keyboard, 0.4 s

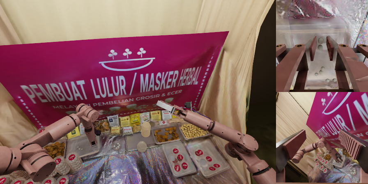R 91 379 392, -88 -13 46, 28 65 71, 68. L -278 806 451, 0 100 0, 29 0 -96, 22. Base. Camera 833, 0 63 77, 100 0 0

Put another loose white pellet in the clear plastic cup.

L> w1 x4
